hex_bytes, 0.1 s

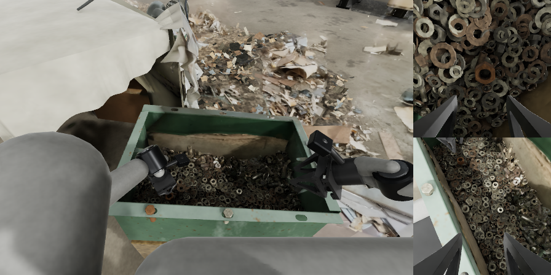R 226 439 288, -65 67 35, 48 0 88, 42. L -152 649 382, 8 99 10, 58 4 -81, 49. Base. Camera 779, 0 72 69, 100 1 0

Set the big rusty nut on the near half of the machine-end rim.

80080080080080080083F80D80F8167F37FC7EA709800800800
